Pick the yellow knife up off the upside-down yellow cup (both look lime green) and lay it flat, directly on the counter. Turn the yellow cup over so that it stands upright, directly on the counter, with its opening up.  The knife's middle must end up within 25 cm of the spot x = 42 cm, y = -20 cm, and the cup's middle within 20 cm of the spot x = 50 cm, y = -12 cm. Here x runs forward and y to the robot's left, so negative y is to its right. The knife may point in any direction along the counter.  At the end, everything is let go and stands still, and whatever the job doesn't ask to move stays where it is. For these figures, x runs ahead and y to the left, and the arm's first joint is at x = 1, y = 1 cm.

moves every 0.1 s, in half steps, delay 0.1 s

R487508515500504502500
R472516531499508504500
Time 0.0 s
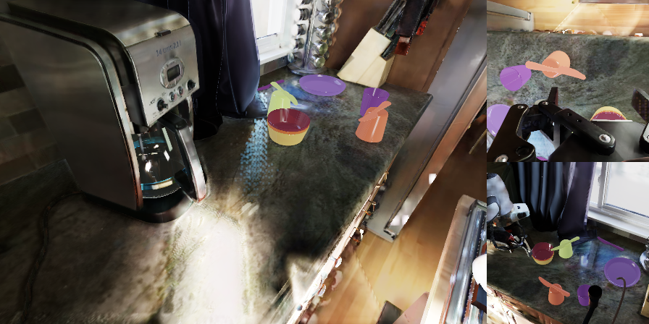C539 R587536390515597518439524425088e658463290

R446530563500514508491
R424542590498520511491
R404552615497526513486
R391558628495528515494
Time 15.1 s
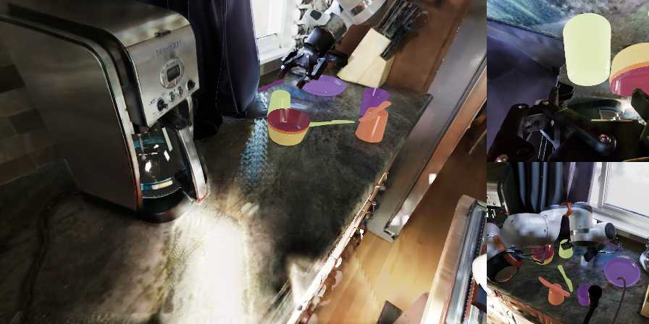C539 R538578446440571463554501416087e621482370

R497508505
R497508505
R497508505
R497510505
R497510505
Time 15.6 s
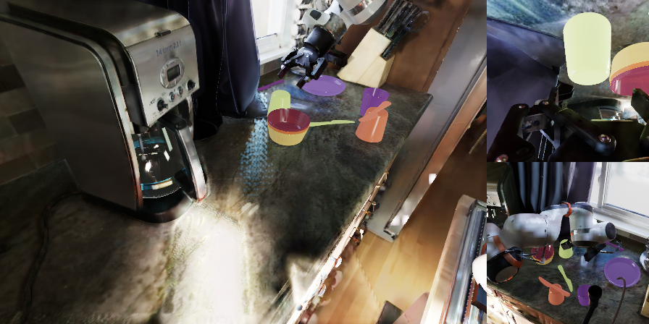C539 R537578446440570462554501416087e621483371

R497508505
R497504503
hold
hold
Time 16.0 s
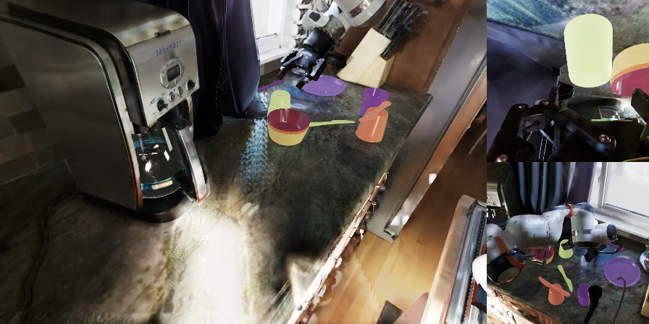C539 R537579446440570461554500416087e621484372

hold
hold
R500504500
hold
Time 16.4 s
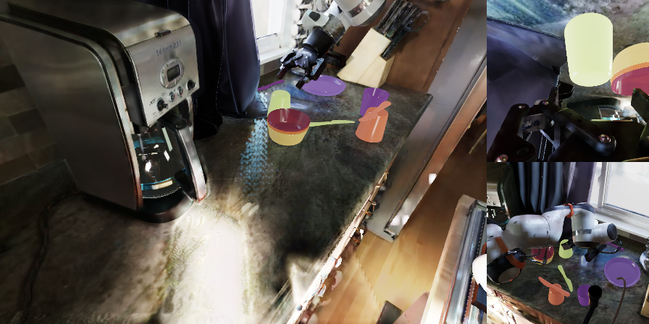C539 R537579446440569461555500416087e621484372

hold
hold
hold
hold
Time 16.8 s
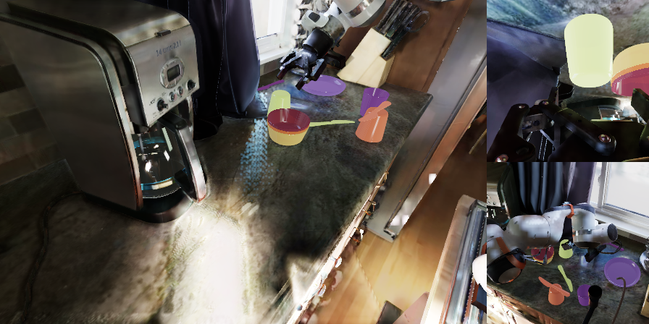C539 R537579446440569460555500416087e621484372

R493520495
R485540489
R476558485
R470572484
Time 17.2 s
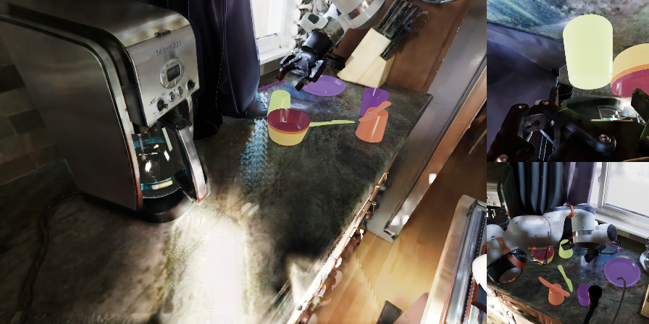C539 R536582445440569459555498416087e620486373

R470568486
R475560487
R481544490506500501500
R488534492507500503500
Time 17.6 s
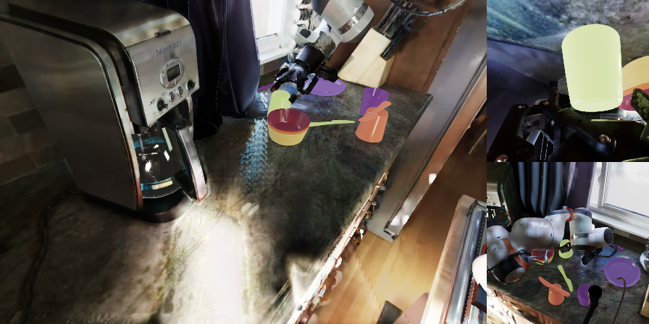C539 R532590443441569458555497416087e619489375

R491524496507500503500
R493520495507500503500
R495516497507500503500
R495516497507500503500
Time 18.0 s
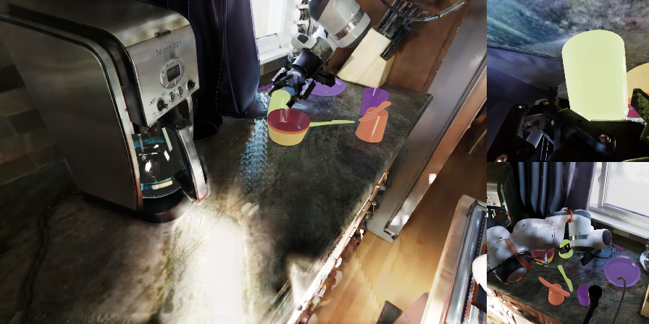C539 R531593443441569458555496416087e618490376

R495512497507500503500
R495512497507500503500
R495510497509500502500
R497508497509500502500
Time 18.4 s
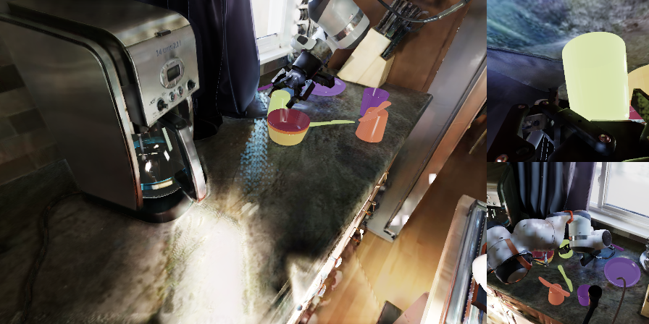C539 R531594443440569458555497416087e618491377

R497508497507500503500
R497506497507500503500
R499506496507500503500
R499506496506500501500
R499508496506500501500
R499508496506500501500
R499508496506500501500
R499508496506500501500
R499508496506500501500
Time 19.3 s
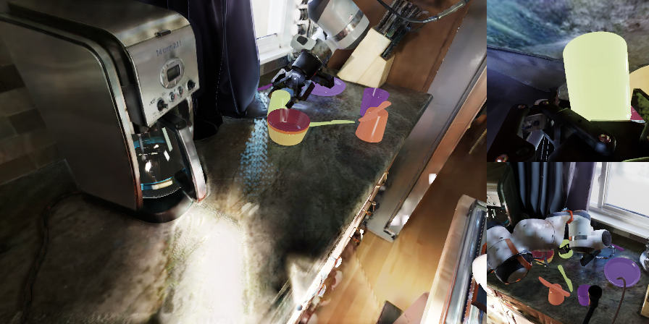C539 R531595443440569459554497416087e618491376

R499506496506500501500
R501500496
R503496497
R503492497
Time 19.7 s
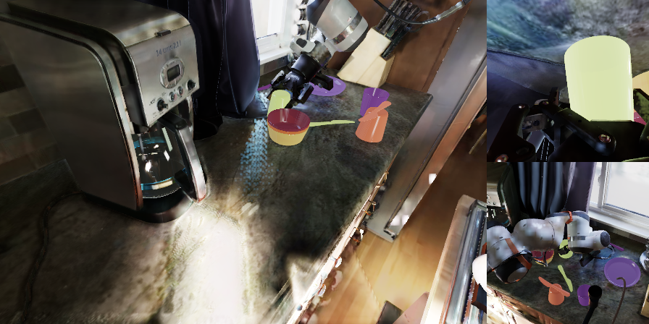C539 R530596443440569460554499416087e617490376

R503492497
R503492497
R503492497502500502460
R505492497502500500460
R505494497500500500460
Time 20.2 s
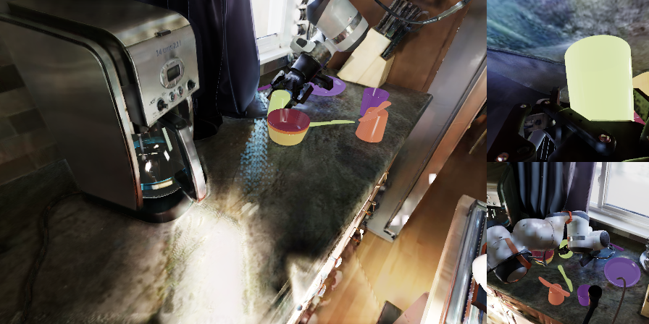C539 R530596443440569461554500416079e617490376

R506496499500500500460
R504498499500500500460
R504498499500500500460
R504498501500500500460
